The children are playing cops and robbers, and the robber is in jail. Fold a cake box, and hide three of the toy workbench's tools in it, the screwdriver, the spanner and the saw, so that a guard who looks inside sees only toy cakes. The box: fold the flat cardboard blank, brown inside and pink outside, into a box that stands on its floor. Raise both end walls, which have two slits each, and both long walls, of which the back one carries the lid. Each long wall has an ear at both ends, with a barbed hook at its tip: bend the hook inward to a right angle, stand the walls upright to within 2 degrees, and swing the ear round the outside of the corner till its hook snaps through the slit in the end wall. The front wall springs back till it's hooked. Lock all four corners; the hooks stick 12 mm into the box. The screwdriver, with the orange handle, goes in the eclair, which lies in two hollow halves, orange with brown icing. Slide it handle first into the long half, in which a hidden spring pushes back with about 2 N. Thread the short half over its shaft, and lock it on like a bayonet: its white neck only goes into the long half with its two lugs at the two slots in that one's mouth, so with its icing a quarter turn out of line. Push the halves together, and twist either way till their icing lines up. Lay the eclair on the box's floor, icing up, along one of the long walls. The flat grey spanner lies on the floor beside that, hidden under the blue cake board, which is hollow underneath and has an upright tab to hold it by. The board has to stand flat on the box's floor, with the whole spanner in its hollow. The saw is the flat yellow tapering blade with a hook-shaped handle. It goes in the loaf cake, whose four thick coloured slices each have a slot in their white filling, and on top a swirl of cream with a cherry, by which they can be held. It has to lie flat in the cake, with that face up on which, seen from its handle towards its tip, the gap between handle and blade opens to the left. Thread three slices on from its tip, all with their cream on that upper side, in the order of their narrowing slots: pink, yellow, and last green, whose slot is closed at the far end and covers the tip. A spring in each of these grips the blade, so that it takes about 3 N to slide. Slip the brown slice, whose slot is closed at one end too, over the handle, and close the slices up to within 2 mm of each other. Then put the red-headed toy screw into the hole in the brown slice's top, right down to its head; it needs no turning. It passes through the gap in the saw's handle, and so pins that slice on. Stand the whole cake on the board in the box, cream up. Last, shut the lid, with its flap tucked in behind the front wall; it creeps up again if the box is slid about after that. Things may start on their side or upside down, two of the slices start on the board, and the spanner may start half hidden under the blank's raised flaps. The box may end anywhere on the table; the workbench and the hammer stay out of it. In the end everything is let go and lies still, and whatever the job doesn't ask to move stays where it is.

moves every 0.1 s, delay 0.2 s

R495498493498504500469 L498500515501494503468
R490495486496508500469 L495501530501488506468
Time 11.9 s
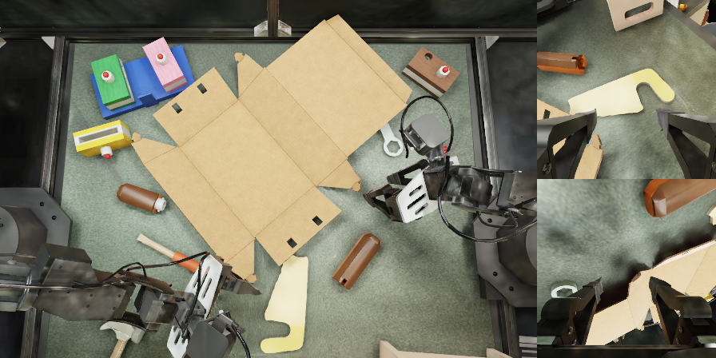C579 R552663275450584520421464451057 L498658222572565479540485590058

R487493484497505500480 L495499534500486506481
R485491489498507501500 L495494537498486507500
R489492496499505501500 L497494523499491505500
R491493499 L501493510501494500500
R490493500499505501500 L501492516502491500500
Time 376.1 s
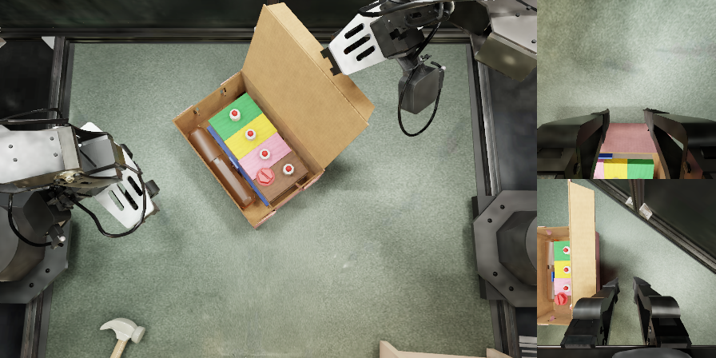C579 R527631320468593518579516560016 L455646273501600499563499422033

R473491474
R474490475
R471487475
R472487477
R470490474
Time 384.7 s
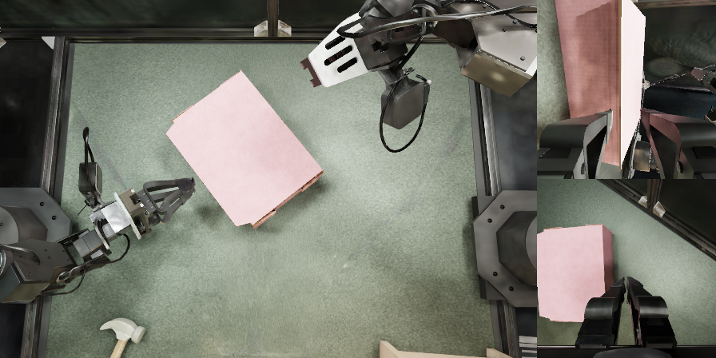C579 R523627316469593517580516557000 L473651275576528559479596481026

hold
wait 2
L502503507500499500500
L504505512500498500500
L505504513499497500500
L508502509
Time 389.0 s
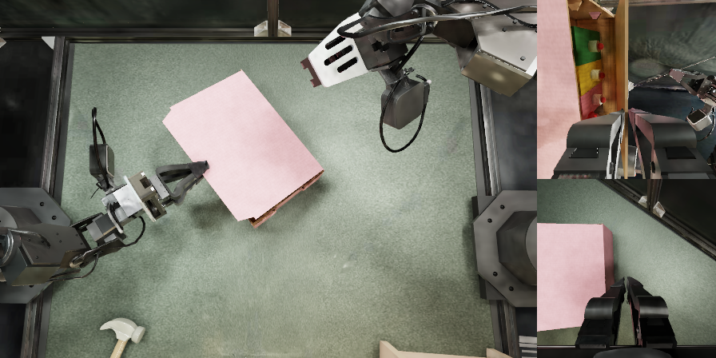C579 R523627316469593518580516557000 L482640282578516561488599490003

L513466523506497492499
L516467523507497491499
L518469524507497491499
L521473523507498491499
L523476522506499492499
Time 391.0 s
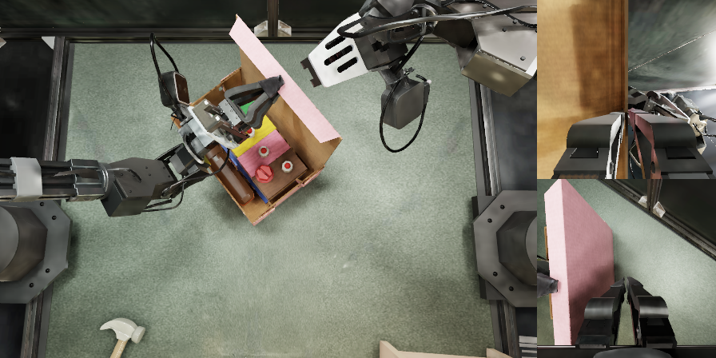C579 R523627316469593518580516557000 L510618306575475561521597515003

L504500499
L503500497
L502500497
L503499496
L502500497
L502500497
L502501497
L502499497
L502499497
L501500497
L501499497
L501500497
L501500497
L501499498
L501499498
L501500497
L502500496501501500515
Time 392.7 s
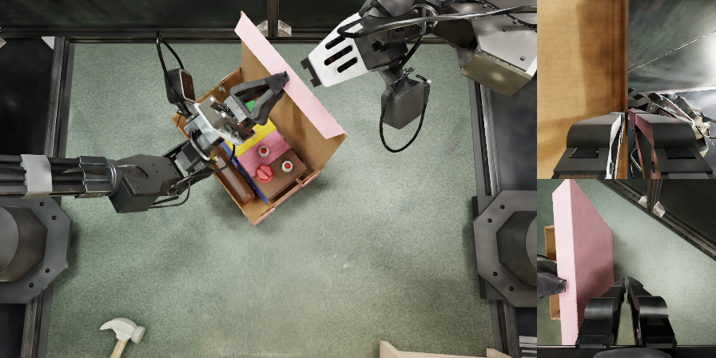C579 R523627316469593518580516557000 L512618307575474561521597515003

L502499495501501500515
L496502491501501500510
L486502495
R500500498 L480503494502498500500
R499500499 L480503490
R491499492500498500500 L475503486500498501500
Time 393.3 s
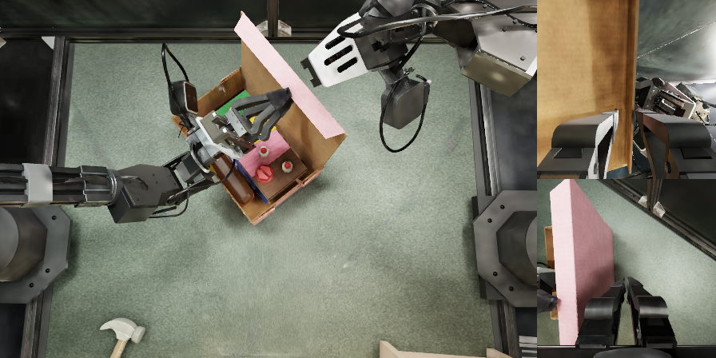C579 R523627316469593518580516557000 L512621300579476557521597513016

R483499485 L469504484498499502500
R477498480500497500500 L466506485498498503500
R475501478500496500500 L463508488498497505500
R476502478500497499500 L461510489497496505500
R478503480500497499500 L463509492498496505500
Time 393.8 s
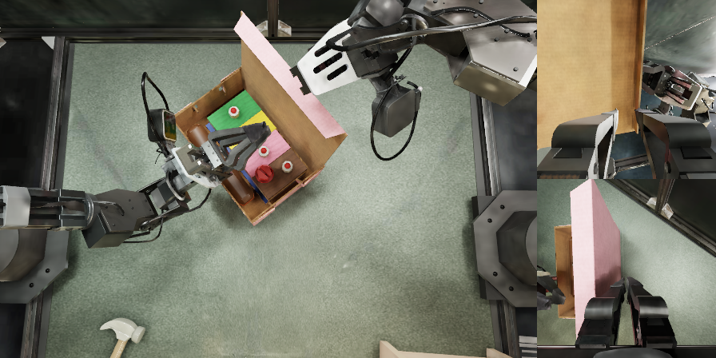C579 R518625312467593518579517559000 L503626290581481555516598509016

R476502479 L462510493498496505500
R472502475499499499500 L461512493497495505500
R472502475 L463511494498495505500
R472505476 L463511493498495505500
R472507478500499500500 L462513491498496506500
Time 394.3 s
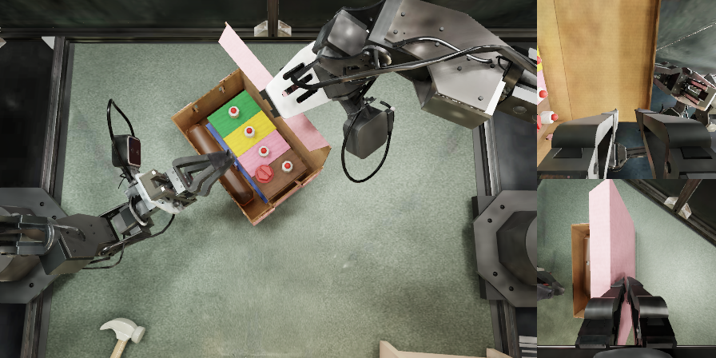C579 R508625304468593518579516560000 L489632281582493556507600502016

R473508479499500500500 L464512491498496506500
R473513479 L462513494498495506500
R473516478499500500500 L459515497497493506500
R475517479 L462513499498493506500
R474524479 L474508505500494504500
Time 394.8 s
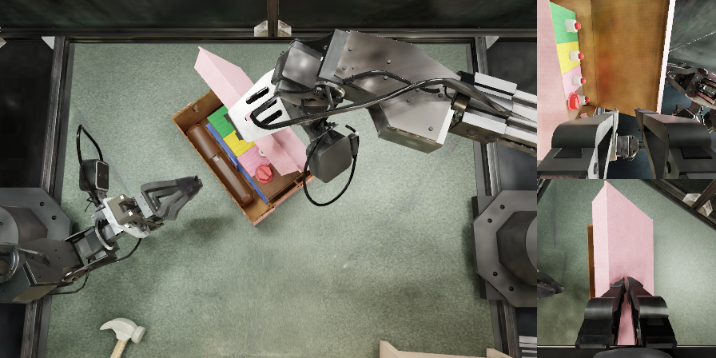C579 R498628299469593518580516558000 L475639273582504558499600495016

R473527478500500500500 L484503510501495503500
R478523481 L490500512502495502500
R482522482 L491500512502496502500
R485522485 L492501511503496502500
R486521485 L492501512503496502500
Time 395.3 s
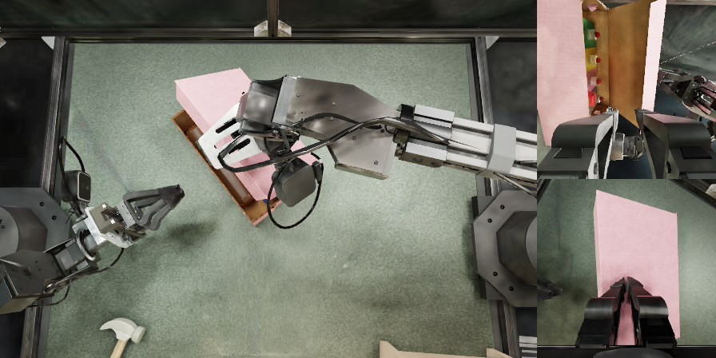C579 R490636294469593518581516557000 L471641271581507559497600492016

R488518486 L494501510503497502500
R492513489 L496501507502498501500
R494512490 L498500503
R494511490
R494513489
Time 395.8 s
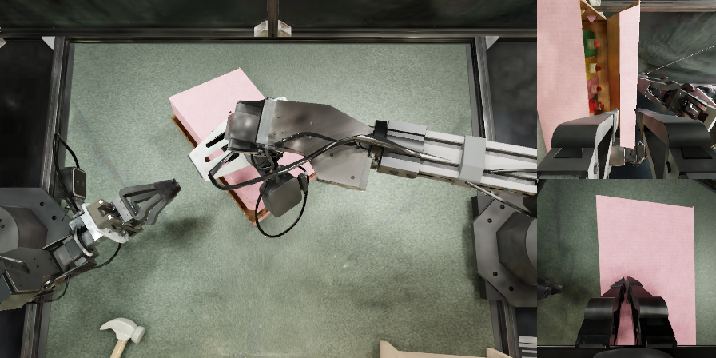C579 R487642291469593519581516557000 L469641274579507561496600494016

R495513489
R495513490
R496514489
R497513490
R498511490
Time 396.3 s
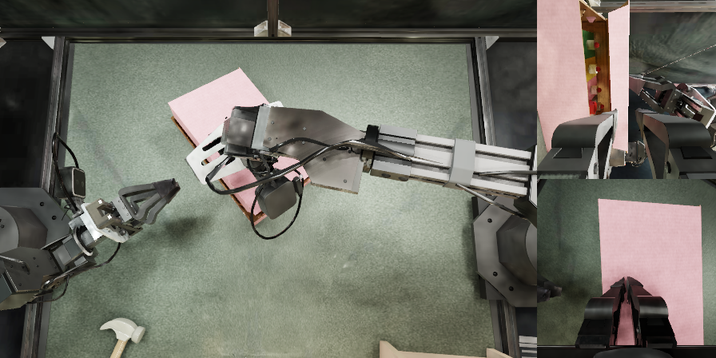C579 R485644291468593519580516557000 L469641274579507561495600495016

R499510491
R499508490
R500508491
R500507491
R500506492
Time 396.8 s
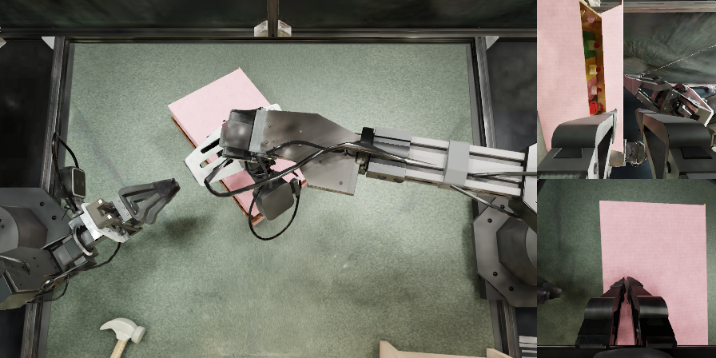C579 R484646291467593519580517557000 L469641274579507561495600495016

R501504494
R501501498
hold
hold
hold
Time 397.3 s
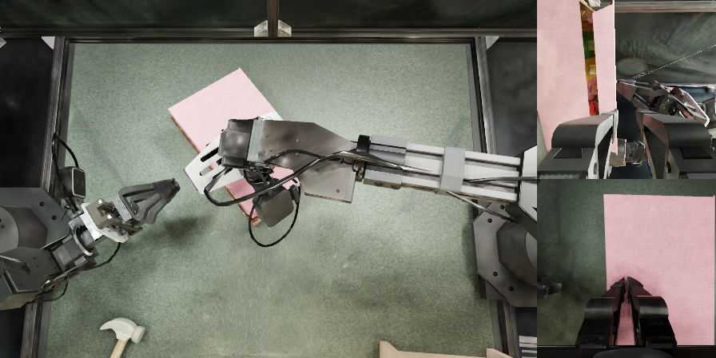C579 R484647288468593518580516558000 L469641274579507561495600495016

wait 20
L502505514499497501484
L505511528498494502484
L506513539497492503500
L517516527496497503500
L527517513496504503500
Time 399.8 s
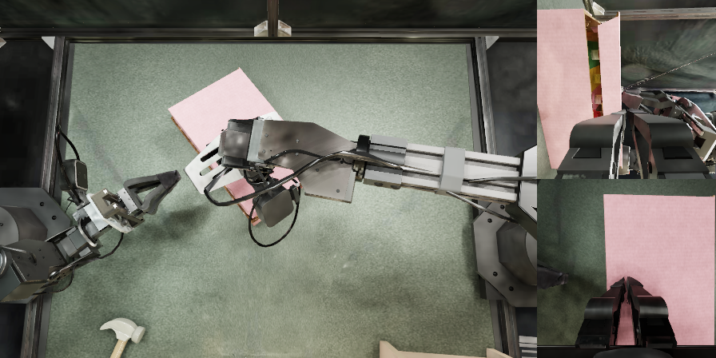C579 R484647288468593518580516558000 L469644282575510565492599493000

L525512504497505501500
L518505503498503499500
L513500501
L512499501
R500502500 L509499501
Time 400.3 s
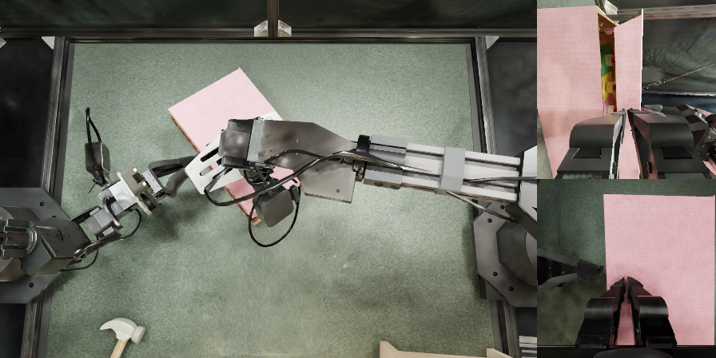C579 R484647288468593518580516558000 L476649285577515562488599491000

R499505499 L506501501
R498506499 L504503501
R498510498 L504503501500500498500
R498512498 L503503501
R498514498 L504503500
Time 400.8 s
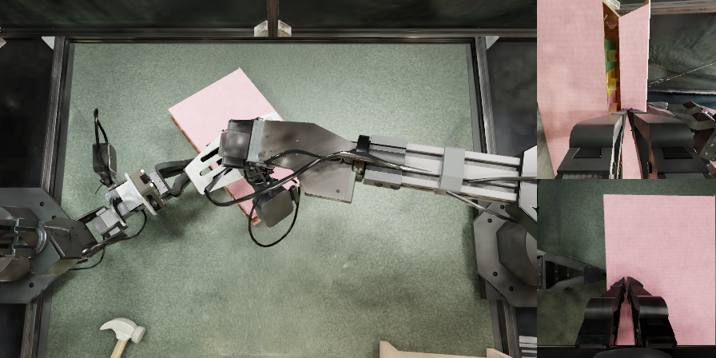C579 R484648288468593518580517558000 L478651285577516562487599490000

R498512499 L504500499500501497500
R499510499 L504498498
R499508500 L499494492
R499508499 L493493487499501498500
R499509498 L487490481499502498500
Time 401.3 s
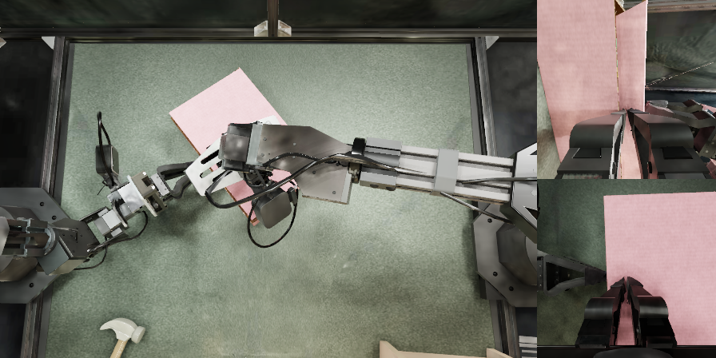C579 R483651288468593518580517558000 L477653284578516561487599491000

R499509499 L484489483
R499508499 L485489486
R499508499 L489491490
R499507499 L490492494
R499508499 L491492497499499498500
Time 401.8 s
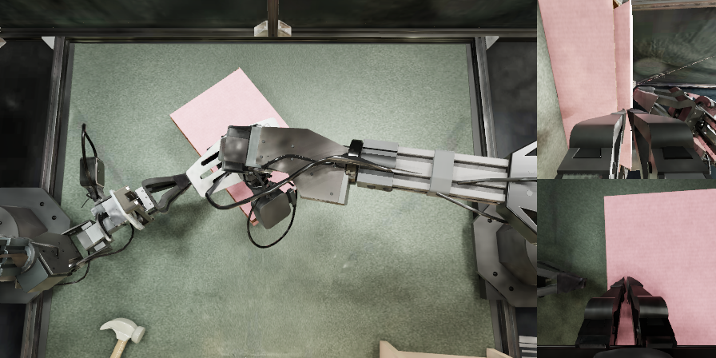C579 R483652288468593518580517558000 L472651278579516559487599491000

R500508499 L491493498500498498500
R499508499 L492494497
R499508499 L492494497
R499507499 L494495498
R499508499 L497496499
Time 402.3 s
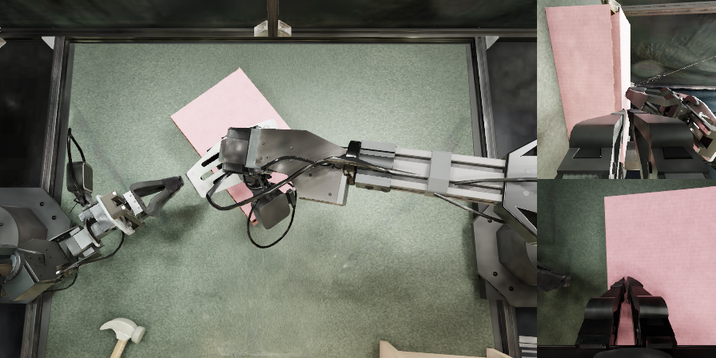C579 R483654287468593518580517558000 L468649277578515561488599491000

R500509499 L499497499
R500509499 L500497499
R500507500 L499497499
R500506499 L499497499
R500505499 L499498499
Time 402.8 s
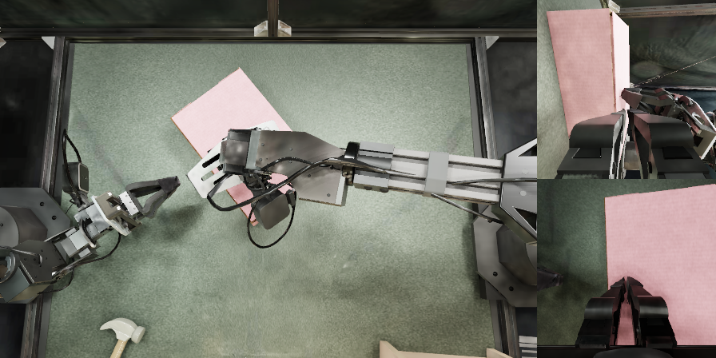C579 R483655287468593518580517558000 L467649277578515561488599491000

R500505499
R500505499
R500504499
R500504500
R500504499
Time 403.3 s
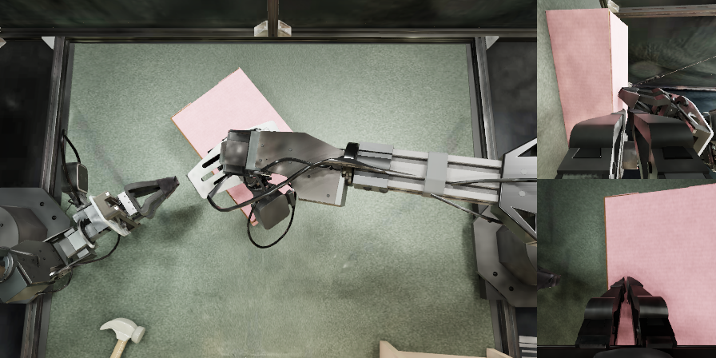C579 R483655287468593518580517558000 L467648276578514561489599491000

R500504499
R500504500
R500504500
R500504500
R500504499
R500504500
R500504500
R500500500 L499496493499501500540
R500497499 L496492487500502500540
R499488499 L492492489500501501529
R499482499 L491494496500499501509
R498477500 L491495502
R495478501501499503500 L494498502
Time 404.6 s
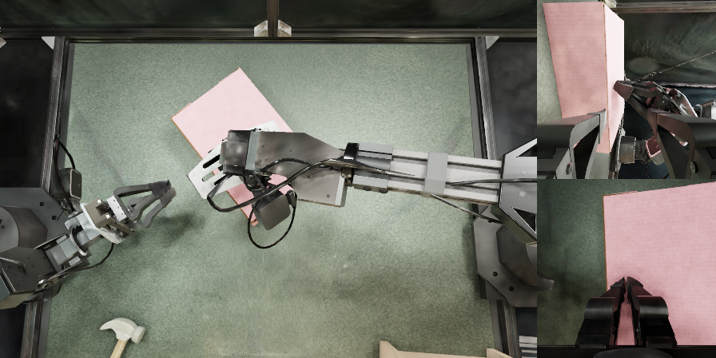C579 R484655287470594518581515557000 L465645273579514560490599490039

R494476501501499504500 L497500501
R494473501501499505500
R494472500501499504500
R494470501501500505500
R493469500501499505500
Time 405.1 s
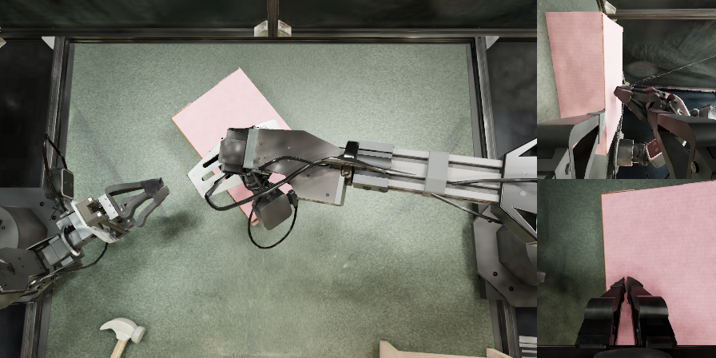C579 R485654287472594517581514557000 L463644274578514561490599489039

R493468501501499505500
R494468500501499505500
R494470501501499505500
R494473501501499505500
R494475501502500505500
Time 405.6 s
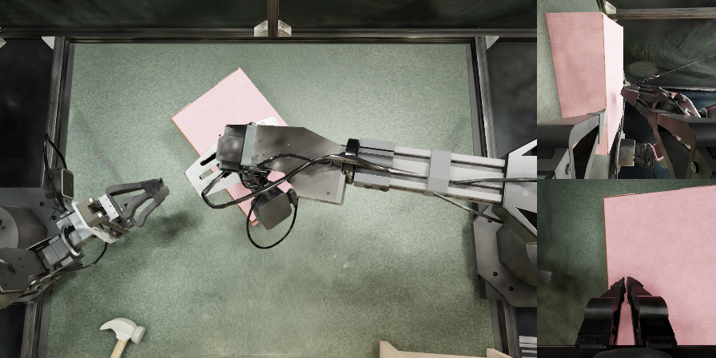C579 R484651287472595517581514557000 L463645274578515561490599490039

R495476501502500505500
R495476501501499505500
R495481501501500504500
R497489501
R499495500
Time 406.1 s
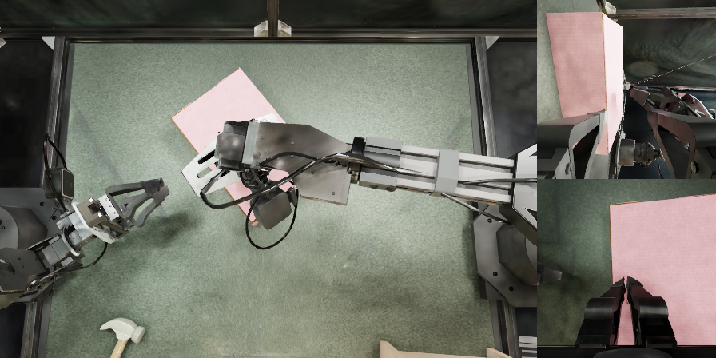C579 R483647287469594518580515558000 L463645274578515561490599490039

R500498500
hold
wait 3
R514497496500500500540
R529496492500500500540
R538495488500499500530
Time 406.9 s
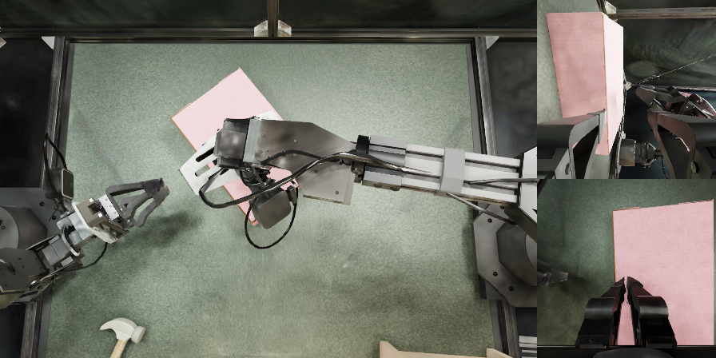C579 R483644287468593518580516558005 L463645274578515561489599490039

R541498486499499499510
R542500487
R542501488
R543503488
R543503488
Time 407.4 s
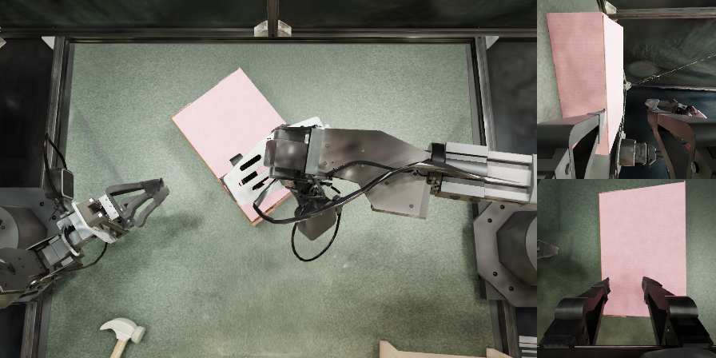C579 R499639283466592518579518558039 L463645274578515561489599490039

R540505488
R528507492
R524509493
R523510493500500497500
R522510494500500497500
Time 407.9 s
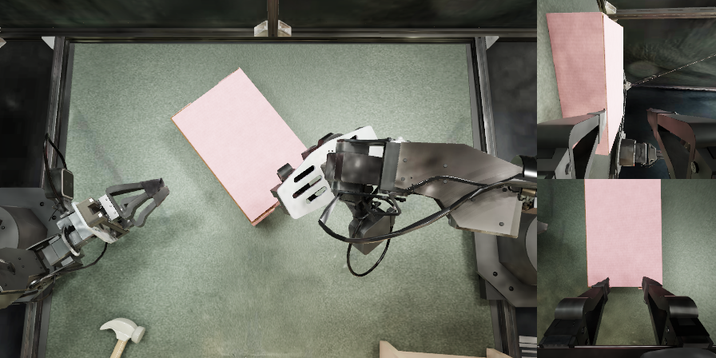C579 R514635279465592518579519558039 L463645274578515561489599490039

R519510495500500497500
R516512496499500496500
R513513496499500496500
R512513497499500496500
R512513496499500496500
